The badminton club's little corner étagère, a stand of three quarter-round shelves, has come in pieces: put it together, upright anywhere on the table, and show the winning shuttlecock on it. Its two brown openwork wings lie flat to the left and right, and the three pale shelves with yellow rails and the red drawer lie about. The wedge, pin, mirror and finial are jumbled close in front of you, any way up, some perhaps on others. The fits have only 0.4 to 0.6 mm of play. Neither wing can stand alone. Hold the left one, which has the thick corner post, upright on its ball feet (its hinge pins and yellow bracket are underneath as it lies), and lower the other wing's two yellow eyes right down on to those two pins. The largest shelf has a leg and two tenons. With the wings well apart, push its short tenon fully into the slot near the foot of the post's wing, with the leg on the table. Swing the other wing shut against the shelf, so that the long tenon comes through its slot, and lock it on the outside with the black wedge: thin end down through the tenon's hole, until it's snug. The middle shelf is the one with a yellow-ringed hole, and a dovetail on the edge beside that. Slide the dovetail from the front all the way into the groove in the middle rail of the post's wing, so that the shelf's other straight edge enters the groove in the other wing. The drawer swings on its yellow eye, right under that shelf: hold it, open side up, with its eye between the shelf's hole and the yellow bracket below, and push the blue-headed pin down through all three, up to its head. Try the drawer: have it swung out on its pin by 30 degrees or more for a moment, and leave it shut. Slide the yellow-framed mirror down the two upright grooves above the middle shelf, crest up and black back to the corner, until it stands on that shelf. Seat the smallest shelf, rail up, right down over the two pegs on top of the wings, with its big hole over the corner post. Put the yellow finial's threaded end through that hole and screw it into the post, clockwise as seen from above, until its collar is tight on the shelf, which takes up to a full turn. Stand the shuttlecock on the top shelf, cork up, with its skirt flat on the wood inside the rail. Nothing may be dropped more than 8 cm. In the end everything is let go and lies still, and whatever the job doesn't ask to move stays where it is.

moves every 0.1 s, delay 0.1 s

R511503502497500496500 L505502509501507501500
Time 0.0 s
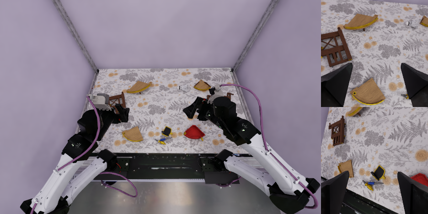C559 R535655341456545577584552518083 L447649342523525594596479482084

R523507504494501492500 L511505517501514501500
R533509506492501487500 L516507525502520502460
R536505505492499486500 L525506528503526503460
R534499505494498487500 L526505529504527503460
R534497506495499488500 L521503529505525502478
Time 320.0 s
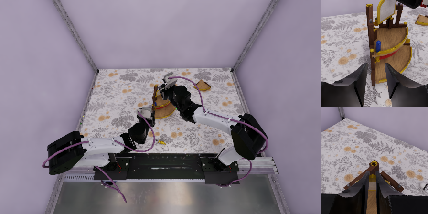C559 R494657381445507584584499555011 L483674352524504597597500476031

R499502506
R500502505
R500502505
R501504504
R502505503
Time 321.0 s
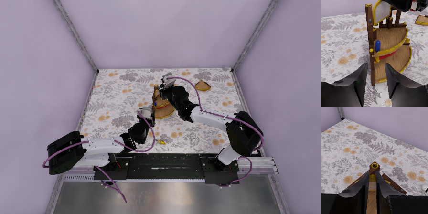C559 R493658382446506584584499554011 L484674352525504597597500475031

R502504501
R502504501
R502505499
R501505499
R501505499
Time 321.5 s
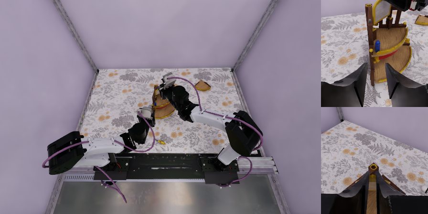C559 R494658383446504584584500554011 L484674352525504597597500475031

R501504499
R501504499
R501503499
R501502499
R500501500
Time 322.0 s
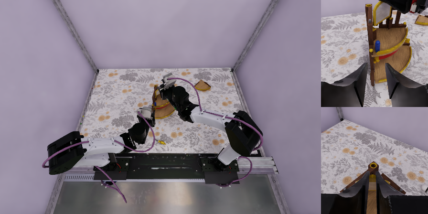C559 R494659383446505584584499554011 L484674352525504597597500475031

hold
R500502500
R500503500
R499504500
R499505499
R499507499
R499508499
R498507500
R498505500
R498505500
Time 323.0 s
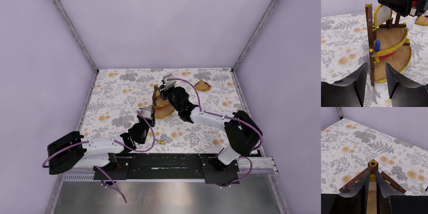C559 R494660383446506584584499554011 L484674352525504597597500475031

R498504499
R498503499
R498504499
R498504499
R499503499
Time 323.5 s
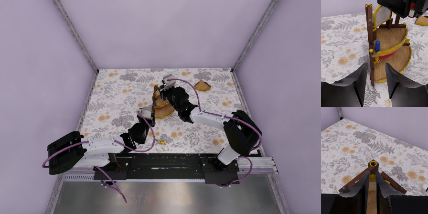C559 R494661383446505584584499554011 L484674352525504597597500475031

hold
hold
hold
hold
hold
R501498500
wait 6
R500501500
R500504500
R500507500
R500509500
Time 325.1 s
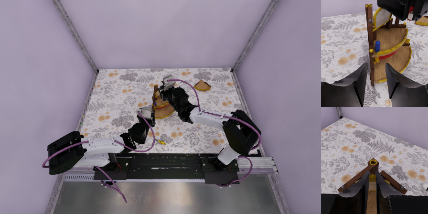C559 R494662383446505584584499554011 L484674352525504597597500475031

R499512501
R499515501
R499517501
R499518501
R499518501
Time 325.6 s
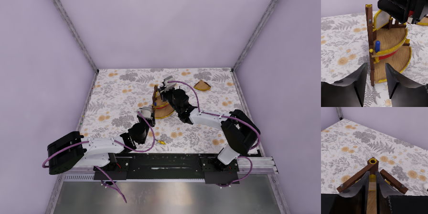C559 R494663383446503584584500554011 L484674352525504597597500475031

R498520501
R498523501497500498490
R498524501497500497490
R499520501497500498490
R499518500497500497490
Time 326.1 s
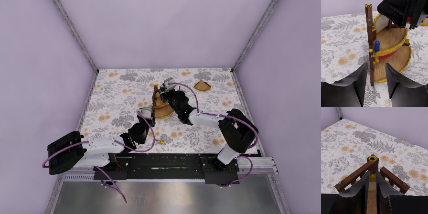C559 R494665383446502584584500554011 L484674352525504597597500475031

R499518501497500497490
R499518501496500497490
R499518501496500497490
R499518500496500497490
R499518500496500497490
R499517500496500497490
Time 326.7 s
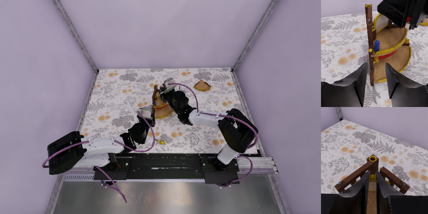C559 R494665383447501585585500553011 L484674352525504597597500475031

R499517500496500496490
R499517499496500496490
R500517499496500496490
R499510499496500496490
R498503500496500496490
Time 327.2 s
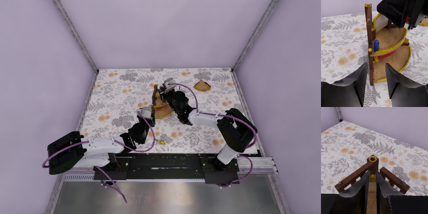C559 R494665383447501585585500553011 L484674352525504597597500475031

R498504500496500497490
R498504500497500497490
R498505500
R498504500
R498502500
R498501499
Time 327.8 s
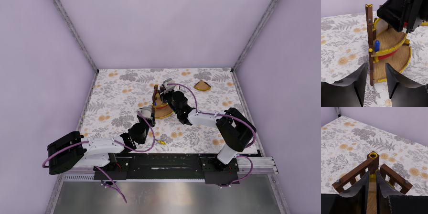C559 R494668384447504585585500553011 L484674352525504597597500475031

R499501499
hold
hold
hold
R499499499
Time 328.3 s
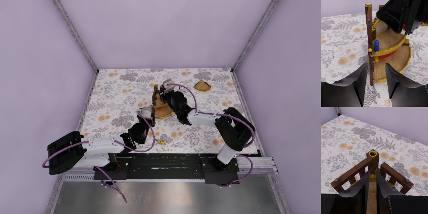C559 R494669384447505585585500553011 L484674352525504597597500475030

R499499499
hold
R499499499
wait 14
R500499500500500500514
R500498500500500500512
R500498500500500500511
R500498500
R501497501
R501496501
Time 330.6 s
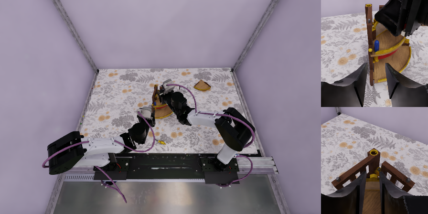C559 R493670383447506585585500553022 L484674352525504597597500475030

R501497501
R501497501
R501496501
R500496501
R500496501
R500496501
R500496501
R500496501
R500496501
R500496501
R500496501
R500496501
R500496501
R500496501
R500496501
R500496501
R500497501
R501497501
R501499500
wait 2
R502498498 L497514495497500500494
R503496496 L494529491493500500494
R504496494 L491541487490499500495
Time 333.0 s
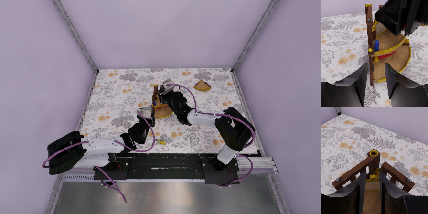C559 R494669383447505585585500553022 L484674352525504597597499475025

R507496491 L489552484487500502500
R509499488 L489557484487500504500
R511504483 L489551490488499504500
R512509480497499497500 L490545495490499503500
R514513476496500497478 L493534502493500502500
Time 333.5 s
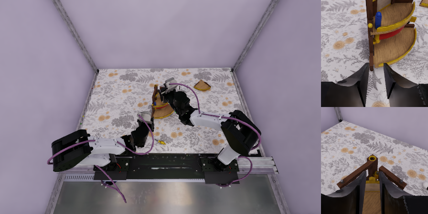C559 R497663381448501585585500552022 L482690348525517595597499475025

R515514473496500496478 L495526508495500501500
R519516465496500496486 L496518513497500500500
R522516460496500496500 L498512515
R518516467496500496500 L501504511
R517516466496498496500 L503501511501501497500
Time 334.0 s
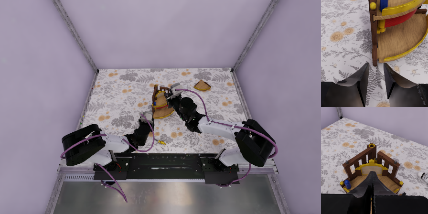C559 R504661369448502585585500552000 L481698352523523595597501476025

R517519465496497495500 L505498512501501497500
R518525462495496494500 L504498514
R518525466495491493500 L504499517
R516524474495486492500 L504500518501500498500
R513528486494483490500 L503499514
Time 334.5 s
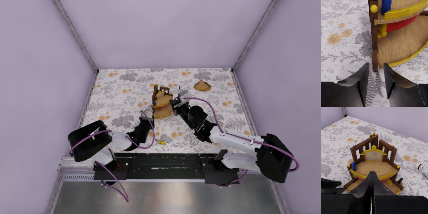C559 R510659357444501583583500556000 L482699357524523594597500476025

R510532495494481489500 L502498509
R505534499494480488500 L501496504501500499500
R501534498494479488500 L500496502
R504534503493475487500 L499497502
R509534510493472486500 L498498502
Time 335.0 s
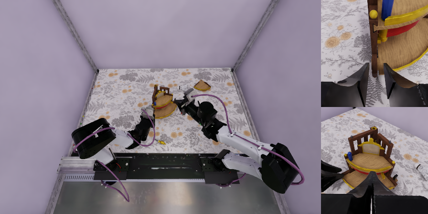C559 R517663360432508573573496568000 L483699358524523594597500475025

R514533518492470486500 L498498502
R513530517492468487500 L498498502
R511530513492465488500 L499498501
R512531510491464489500
R514532508490464489500
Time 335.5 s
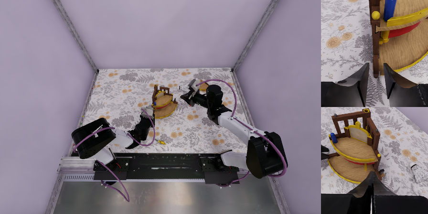C559 R527669374419524553552491585000 L482699359523523595597500476025

R516533505488465490500
R517531502487465492500
R518530500485466494500
R518527501484467495500
R517524500483468497500
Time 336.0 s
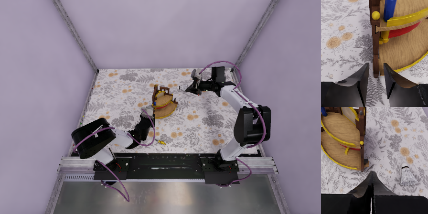C559 R536673388411539524522489597000 L482699359524523595597500476025

R507524501485471499500
R500524505487473500500
R485529501488480502500
R471533493488486504500
R465530478487492505500
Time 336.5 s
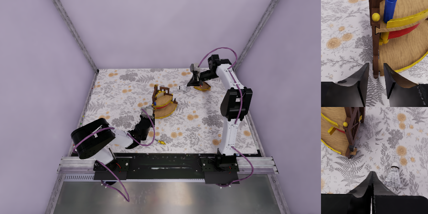C559 R538678399411546504498489599000 L482699359524522595597500476025

R459521478489495505500
R463520481490497505500
R470514485491499505500
R476505490494500505500
R478501490495500505500
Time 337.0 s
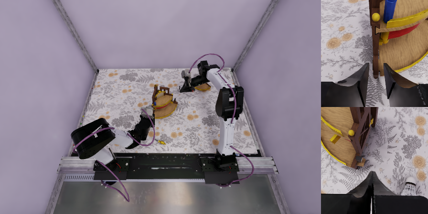C559 R526688395411546495492495600000 L482699359524522595597500476025

R477500488495500505500
R476502487494500505500
R477503486494499504500
R480503486494499504500
R483503486494499504500
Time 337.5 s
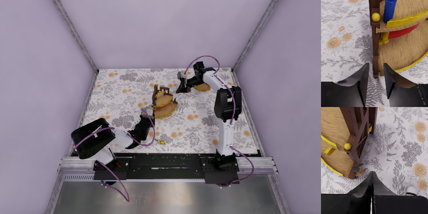C559 R521689394411545496493494600000 L482699359524522595597500476025

R486503484493499503500
R487503484493499503500
R487502483494499503500
R487503482494499503500
R490502483494499502500
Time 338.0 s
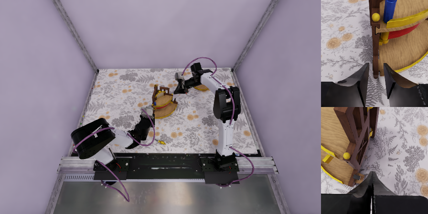C559 R517691393410544496493495600000 L482699359524522595597500476025

R492500486494499502500
R495500487494499502500
R496500487494499502500
R496500487494499502500
R496500487494498502500
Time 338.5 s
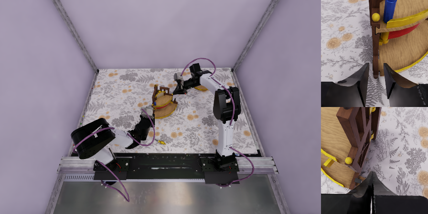C559 R516691393410544496493496600000 L482699359524522595597500476025

R496500487495498502500
R496499489495498502500
R497499490496499502500
R498498494497499502500
R499498496
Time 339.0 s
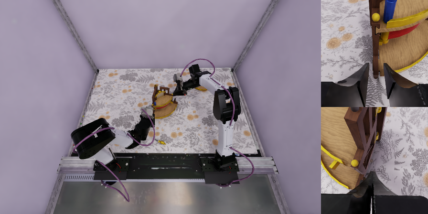C559 R515692390410543493492500600000 L482699359524522595597500476025

R499498500
hold
hold
hold
hold
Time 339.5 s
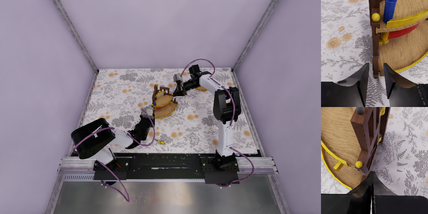C559 R515691389410542492492500600000 L482699359524522595597500476025

hold
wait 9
L502501506
L504501511501500499500
L504502511
L503506511
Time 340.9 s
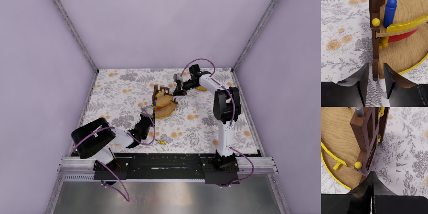C559 R515691389410542493492500600000 L483698361523522595597499477025

L503505510
L504502512
L504500509
L504501508
L503503508501500500500
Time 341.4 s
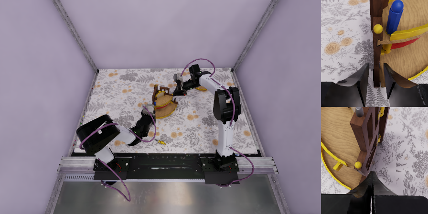C559 R515691389410542493492500600000 L483700364523522595597499477025

L502503508
L502503508
L502502507
L502501506
L502501504
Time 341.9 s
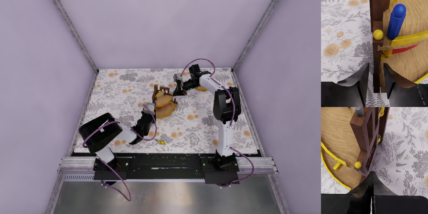C559 R515691389410542493492500600000 L484701367522522595597500477025

L502501502
L501501502
L501501502
L501501502
hold
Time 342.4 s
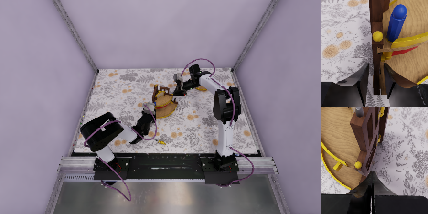C559 R515691389410542493492500600000 L484701367522522595597500477025

hold
L500499500500500500476
L500500500500500500476
L500500500500500500484
L499501500500500500491
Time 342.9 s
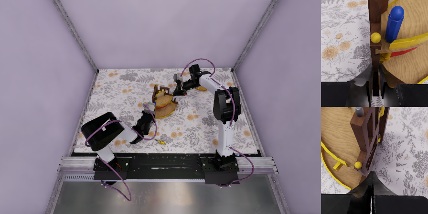C559 R515691389410542493492500600000 L484701367523521595597500477010

L499501500499500500491
L499500500500500500491
L499501499
L499500500
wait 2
R500501498
R499501496
R499502494500499500500
R498503492
R498503489
R497503487
R496500487
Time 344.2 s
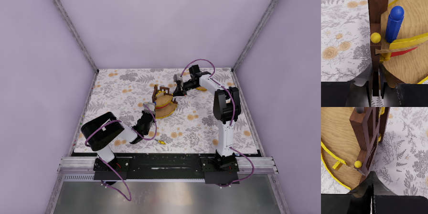C559 R515693389410542492492501600000 L484701367523521595597500476010

R495495487
R495492488
R495489488
R496486491
R496485491
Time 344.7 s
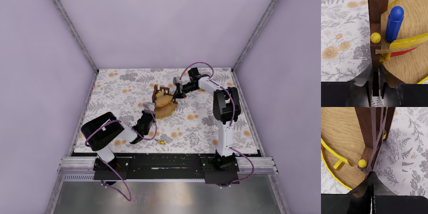C559 R514696387410543492491501600000 L484701367523521595597500476010

R496485491
R496485490
R496485490
R496486491
R496488493
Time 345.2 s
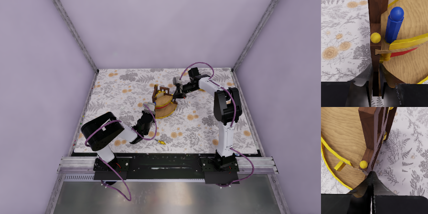C559 R514693386410544493492499600000 L484701367523521595597500476010

R496494494
R497499494497498501500
R497501493496498501500
R497501494496498501500
R497500495497498501500
R497500495497498501500
R498500498497499501500
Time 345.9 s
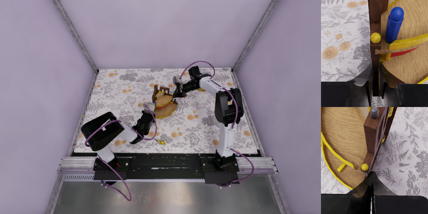C559 R514691386410544494492497600000 L484701367523521595597500476010

R500500501498499502500
R501500504
R502500507498500502500
R504501509
R504504508
